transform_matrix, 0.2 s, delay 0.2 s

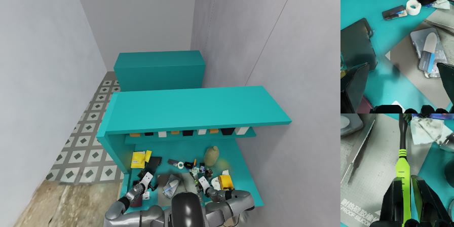R 206 -156 59, 56 31 -77, 49 -87 1, 12. L 231 167 152, 52 -52 -68, -70 -71 1, 81. Camera -60 63 1131, 67 -4 -74, -6 -100 -1
right matrix: 0.670 0.492 0.556 0.206 0.384 -0.870 0.308 -0.156 0.635 0.007 -0.772 0.059; gripper: 0.012
left matrix: 0.489 -0.702 0.518 0.231 -0.469 -0.712 -0.523 0.167 0.736 0.013 -0.677 0.152; gripper: 0.081

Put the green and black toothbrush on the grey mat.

right matrix: 0.690 0.455 0.564 0.204 0.354 -0.890 0.285 -0.131 0.632 0.003 -0.775 0.047; gripper: 0.000
left matrix: 0.489 -0.702 0.518 0.231 -0.469 -0.712 -0.522 0.167 0.736 0.012 -0.677 0.152
